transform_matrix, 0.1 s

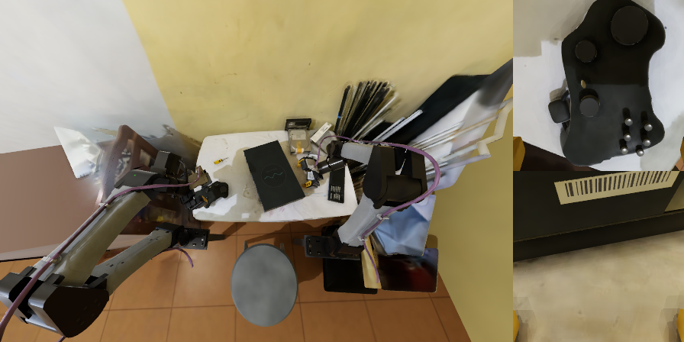R 308 -208 216, -12 76 -64, 98 18 2, 93. L 187 242 296, 18 -29 -94, -84 -54 0, 93. Camera 27 -24 874, 41 5 -91, 6 -100 -3
right matrix: -0.124 0.984 -0.125 0.308 0.628 0.175 0.758 -0.208 0.768 0.016 -0.640 0.216; gripper: 0.093
left matrix: 0.503 -0.845 0.183 0.187 -0.795 -0.535 -0.286 0.242 0.340 -0.002 -0.940 0.296; gripper: 0.093

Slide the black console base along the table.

right matrix: -0.103 0.985 -0.141 0.303 0.622 0.174 0.764 -0.207 0.777 -0.009 -0.630 0.218
left matrix: 0.496 -0.849 0.179 0.185 -0.792 -0.528 -0.306 0.239 0.354 0.010 -0.935 0.298
